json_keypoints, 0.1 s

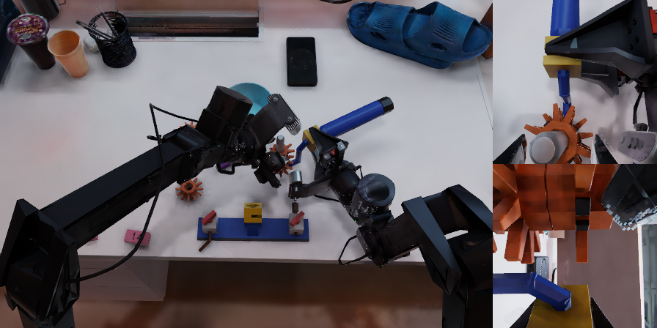R 465 -91 93, 85 53 -1, 1 1 100, 34. L 419 -20 121, 37 -60 -71, -84 -53 1, 44. Camera 17 -3 843, 46 5 -89, 5 -100 -3
{"right": {"points": [363.5, -154.4, 94.0, 465.3, -91.5, 65.6, 465.6, -90.7, 119.6]}, "left": {"points": [375.2, 51.9, 206.6, 391.8, -37.0, 121.4, 446.2, -2.6, 120.4]}}

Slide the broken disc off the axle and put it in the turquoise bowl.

{"right": {"points": [363.6, -154.6, 93.9, 465.5, -91.6, 70.9, 465.7, -91.1, 114.0]}, "left": {"points": [377.2, 49.4, 197.3, 395.4, -39.4, 112.4, 449.0, -5.0, 111.9]}}
